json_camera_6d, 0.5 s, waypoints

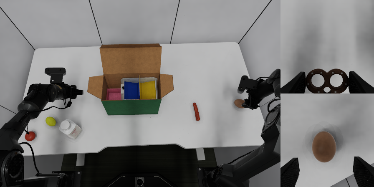R 493 23 866, -1 33 94, 47 -83 29, 68. L -310 -8 814, -1 -2 100, 100 1 1, 52. Camera 880, 0 -42 -91
{"right": {"position": [0.493, 0.023, 0.866], "rotation": [-0.882, -0.446, 0.150, 0.471, -0.832, 0.293], "gripper": 0.068}, "left": {"position": [-0.310, -0.008, 0.814], "rotation": [0.007, -1.000, -0.022, 1.000, 0.007, 0.011], "gripper": 0.052}}

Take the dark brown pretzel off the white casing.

{"right": {"position": [0.493, 0.023, 0.866], "rotation": [-0.882, -0.447, 0.151, 0.471, -0.832, 0.293], "gripper": 0.069}, "left": {"position": [-0.327, 0.005, 0.882], "rotation": [0.002, -0.999, -0.035, 1.000, 0.002, 0.014], "gripper": 0.042}}
